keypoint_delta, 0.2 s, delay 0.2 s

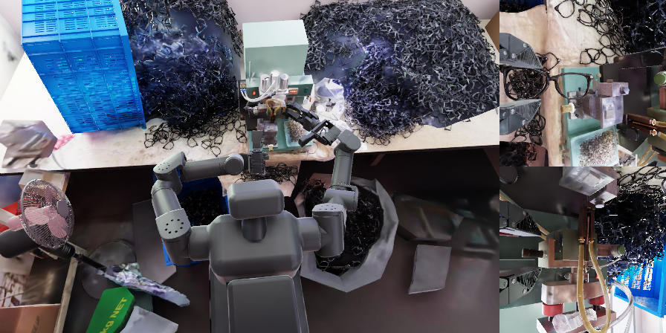R 182 1038 880, -68 9 73, -6 -100 7, 45. L 23 1130 667, 4 78 62, 100 -3 -3, 46. Camera 1348, -1 88 47, 100 1 0

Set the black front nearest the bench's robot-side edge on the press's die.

R500500500501505500500496500 L540502517485501502505500497
